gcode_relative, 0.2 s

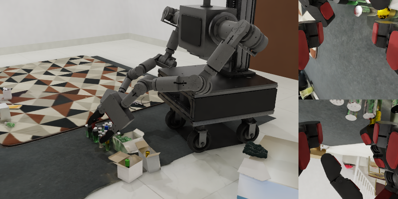R 608 -86 108, 60 61 -52, -76 63 -16, 106. L 630 -49 124, 38 -59 -71, -36 61 -70, 106. Camera 941 1679 947, -32 -88 -34, -94 34 0

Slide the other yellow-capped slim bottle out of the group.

T1 G91 G1 X1.2 Y-0.5 Z-0.7
T2 G91 G1 X-0.6 Y-0.4 Z-0.4 A0.0 B0.0 C0.0 S105.9
